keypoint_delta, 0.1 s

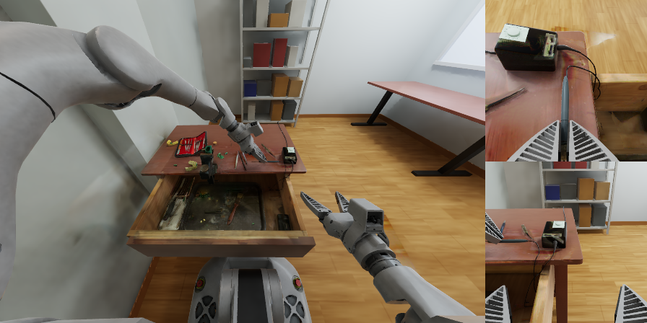R 284 434 293, 1 36 93, 100 0 -1, 119. L 108 470 532, 62 78 -1, -2 0 -100, 8. Base. Camera 513, -1 67 74, 100 1 0

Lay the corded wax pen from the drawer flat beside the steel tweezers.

L500504501501501508501501492 B500500500
